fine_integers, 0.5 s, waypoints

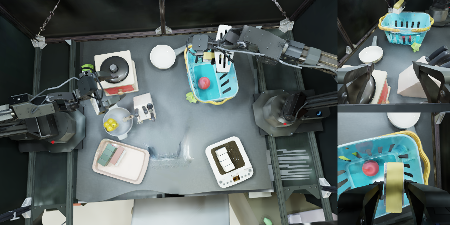R 199 -175 197, 23 18 -96, 97 -13 21, 32. L 107 175 200, 33 -86 -40, -94 -33 -7, 64. Camera -143 11 908, 20 -1 -98, -7 -100 -1
19893,-17504,19698,23058,20534,4657,3177,10736,17458,20038,17816,-13365,12361,6400

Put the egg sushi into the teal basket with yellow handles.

21305,-18292,18993,23132,20003,4508,2052,10736,17454,20044,17801,-13371,12360,6400
